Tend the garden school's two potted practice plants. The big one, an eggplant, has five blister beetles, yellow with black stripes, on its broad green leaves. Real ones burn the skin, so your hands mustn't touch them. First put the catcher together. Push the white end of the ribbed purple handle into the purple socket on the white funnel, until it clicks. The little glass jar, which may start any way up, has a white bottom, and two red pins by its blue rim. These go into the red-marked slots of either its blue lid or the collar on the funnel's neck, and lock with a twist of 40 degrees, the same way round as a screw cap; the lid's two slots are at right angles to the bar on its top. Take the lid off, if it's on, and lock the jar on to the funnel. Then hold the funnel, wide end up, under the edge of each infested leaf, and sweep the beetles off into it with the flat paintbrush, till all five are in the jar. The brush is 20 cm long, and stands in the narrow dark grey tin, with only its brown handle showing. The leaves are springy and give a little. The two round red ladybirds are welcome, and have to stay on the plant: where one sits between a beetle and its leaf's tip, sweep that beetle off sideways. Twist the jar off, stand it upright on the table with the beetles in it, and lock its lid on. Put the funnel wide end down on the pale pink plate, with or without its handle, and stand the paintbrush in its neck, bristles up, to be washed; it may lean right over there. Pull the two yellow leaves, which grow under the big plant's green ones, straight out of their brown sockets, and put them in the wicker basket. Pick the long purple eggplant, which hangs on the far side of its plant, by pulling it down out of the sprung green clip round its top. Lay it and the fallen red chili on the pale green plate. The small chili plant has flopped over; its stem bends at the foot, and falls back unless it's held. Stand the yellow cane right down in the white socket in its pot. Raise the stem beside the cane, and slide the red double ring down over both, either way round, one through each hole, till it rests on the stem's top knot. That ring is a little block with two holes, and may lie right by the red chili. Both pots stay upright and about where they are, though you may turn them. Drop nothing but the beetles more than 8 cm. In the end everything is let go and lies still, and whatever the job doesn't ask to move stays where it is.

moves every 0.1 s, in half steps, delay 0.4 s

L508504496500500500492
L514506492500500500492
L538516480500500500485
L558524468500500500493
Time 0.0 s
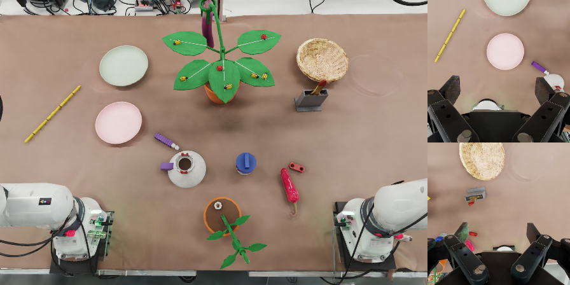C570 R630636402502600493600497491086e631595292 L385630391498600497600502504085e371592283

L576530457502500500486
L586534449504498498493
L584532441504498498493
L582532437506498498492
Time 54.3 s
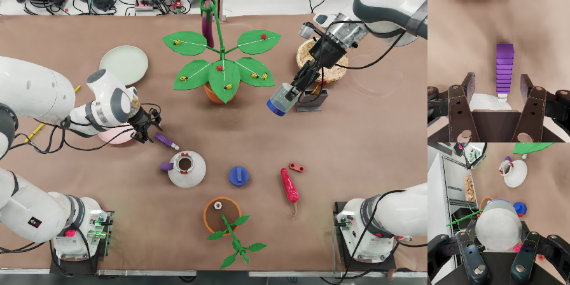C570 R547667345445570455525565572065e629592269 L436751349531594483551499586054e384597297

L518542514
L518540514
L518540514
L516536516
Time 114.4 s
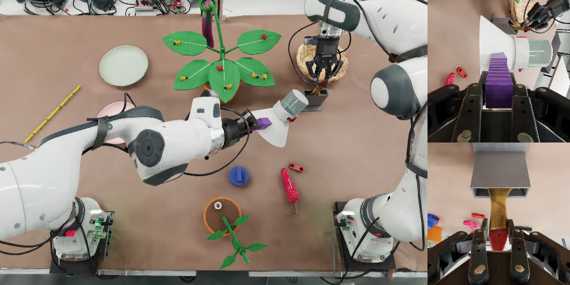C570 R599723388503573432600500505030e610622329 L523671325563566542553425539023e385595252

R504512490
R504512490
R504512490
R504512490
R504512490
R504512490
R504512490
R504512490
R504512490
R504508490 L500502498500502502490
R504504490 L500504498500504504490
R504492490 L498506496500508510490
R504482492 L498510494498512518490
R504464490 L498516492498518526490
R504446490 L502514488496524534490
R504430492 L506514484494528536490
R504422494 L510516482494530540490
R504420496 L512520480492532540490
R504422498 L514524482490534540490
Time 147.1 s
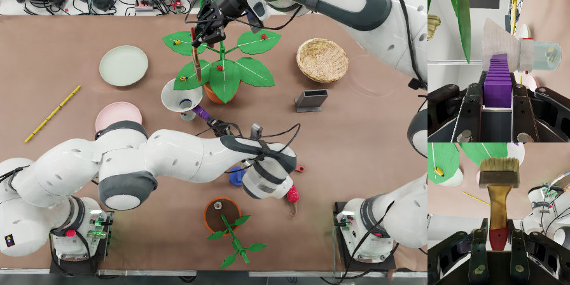C570 R479650381430569481524497403030e605604302 L489716351432505573505600498023e443647292

R470520516 L472488512500498502490
R470518516 L472490514
R472516514 L472488512500498502490
R472516514 L476488510
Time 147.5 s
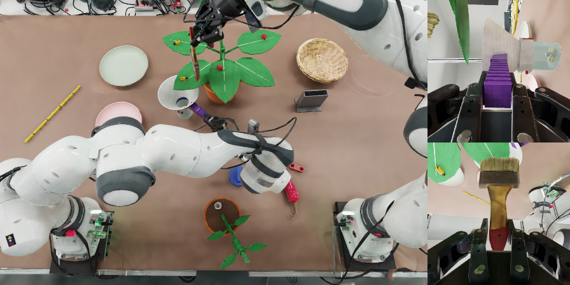C570 R478651382430569481525498403030e604605303 L486715354430506571506600497023e442645294

R472516514 L478488506
R472518514 L482488504
R472518514 L484488502
R472518514 L484488502
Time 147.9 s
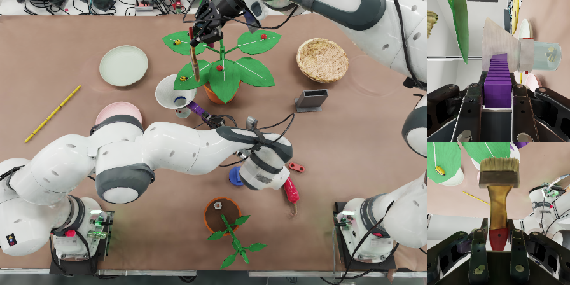C570 R478651382430569481525498403030e603605303 L484715356429506570506600497023e441645295

R472518514 L484488502
R472516514 L484488502
R476516514 L484488502
R482512512 L484488502
R490506510 L486488500
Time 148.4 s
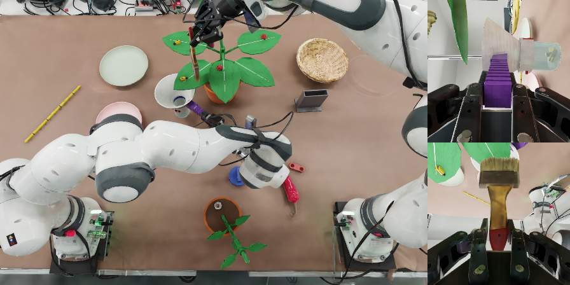C570 R478651382430569480525498403030e603605304 L484715356428506569506600497023e441644295

R494502506 L488490500
R496500506 L492496498
R496502504 L496500498
R496504504
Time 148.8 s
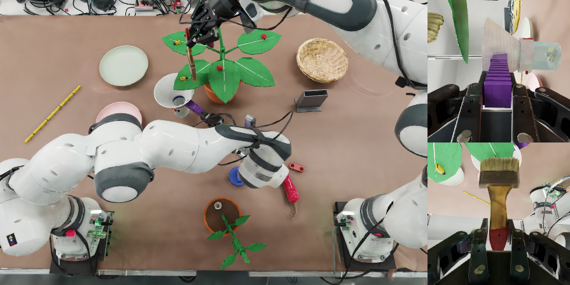C570 R475653383430569480525498403030e602607305 L483714356428506569506600497023e441644295

R496504504 L500504498
R498504504
R496504504
R496504504
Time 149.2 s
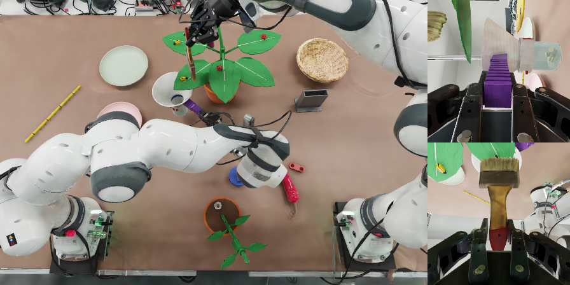C570 R475652384430569480525498403030e601607305 L482713356429506570506600497023e440641295

R496504504
R496504504
R496504504
R498504504
R498504504
R500502502
R500502502
hold
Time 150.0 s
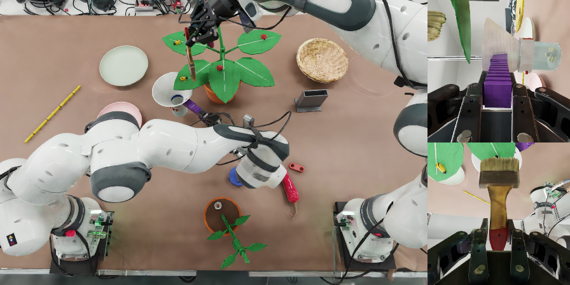C570 R475653384430569480526499403030e601607306 L482713356429506570505600497023e440641295

hold
R500506502
R500510502
R500524502504500500490
R500538500
R502548498506500500490
R504554494
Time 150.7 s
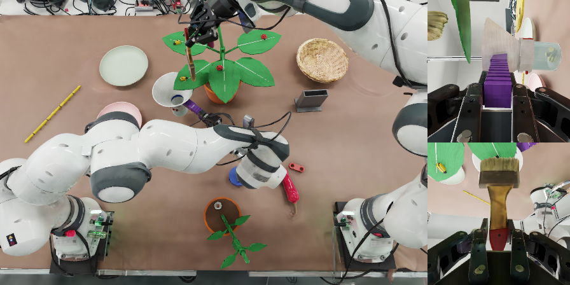C570 R474653384430569480526499403030e601607306 L482713356429506570505600497023e440641295

R506546492504500500490
R506534490
R506518490
R508508492
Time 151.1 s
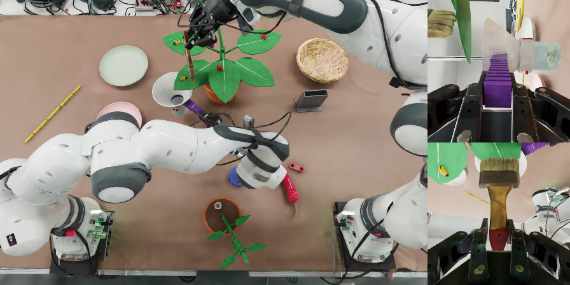C570 R474657385430569482526501404030e600608306 L482713356429506570505600497023e440641295

R508504492
R508502492
R504502492
R500502490
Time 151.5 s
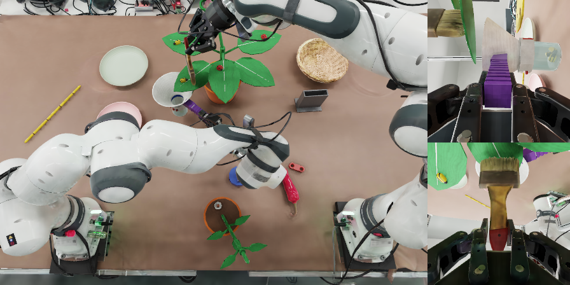C570 R473662385431570483527503404030e600608306 L482713356429506570505600497023e440641295

R488502486
R478502484
R466502480
R460502482
R456502484
R454502488
R454500490496506500490
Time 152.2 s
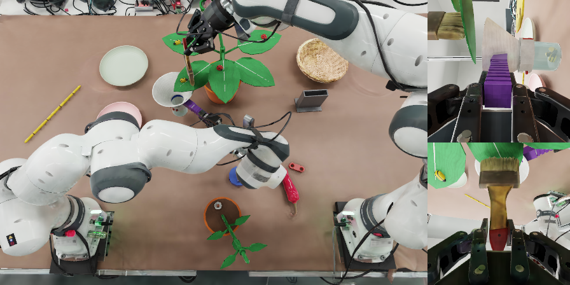C570 R472662384431570483527504404030e599608306 L482713356429506570505600497023e440641295

R452500490496506498490
R452498490496506498490
R452498490496504498490
R454498492496504500490
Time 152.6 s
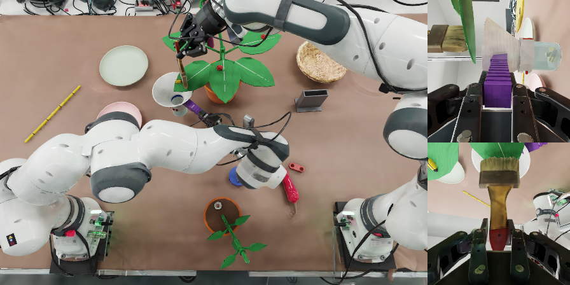C570 R466663381430570483528505404030e597610306 L482714356429506570505600497023e440641295

R456498492496506500490
R464500496494506500490
R472500496494506500490
R482498498494504500490
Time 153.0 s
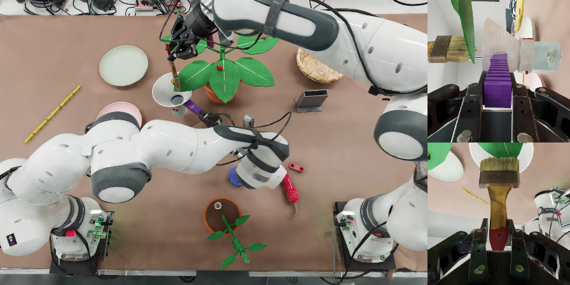C570 R459663379431570483528505404030e593612307 L482714356429506570505600497023e440641295

R492498502496504500490
R496496502496504498490
R498496500496504498490
R500488500496504498490
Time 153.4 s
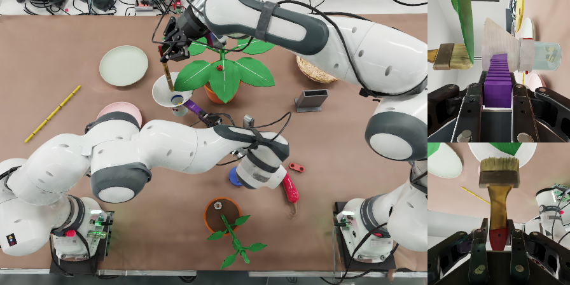C570 R454663378430570483528505404030e590615308 L482714356429506570505600497023e440641295

R500484498494504498490
R502466498494504498490
R504452496494504498490
R506438496494504498490
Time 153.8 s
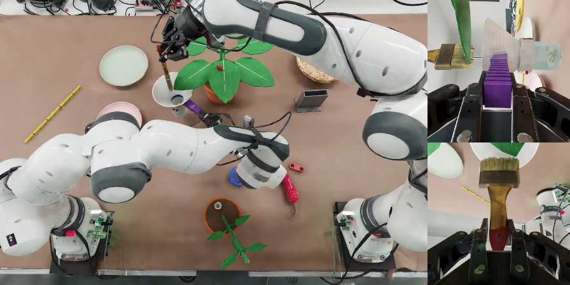C570 R454663378430570484528506404030e590615308 L482714356429506570505600497023e440641295

R508432496494504498490
R510430496494502498490
R514432496492502496490
R514446496492502496490
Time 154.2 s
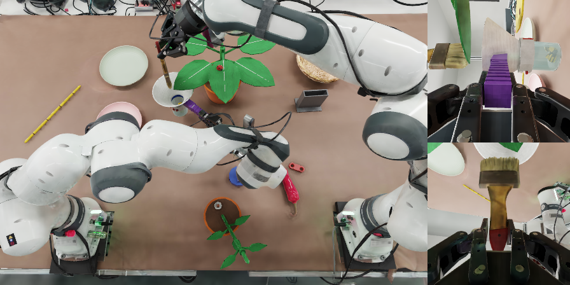C570 R453658379430569485527506404030e590615308 L482714356429506570505600497023e440642295

R514460498494504496490
R510478500494504496490
R510492500494504496490
R508498498494502496490
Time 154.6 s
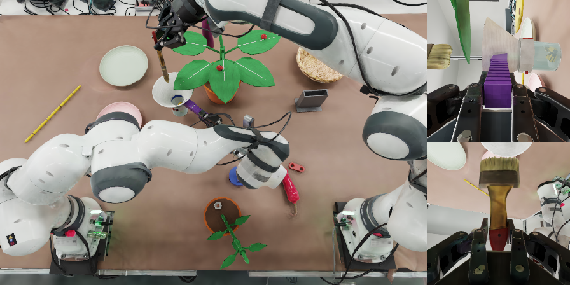C570 R453649378429569484527506404030e590615308 L482714356429506570505600497023e440642295

R508500498494502496490
R508500498494502496490
R508500498494502498490
R508500498494502498490
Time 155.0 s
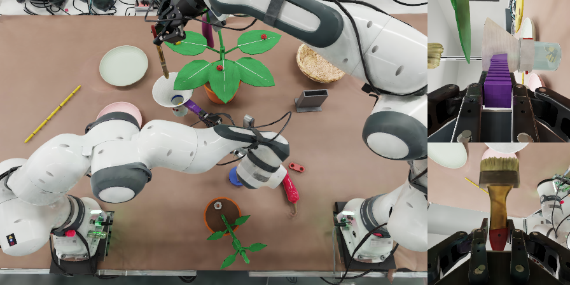C570 R454645379429569485527506404030e590615308 L482714356429506570505600497023e440642295

R508500498494502498490
R508500498494502498490
R508500498494502498490
R508500498494502498490
R506498498494502498490
R502496498
R500496496
R498496496
R496496496
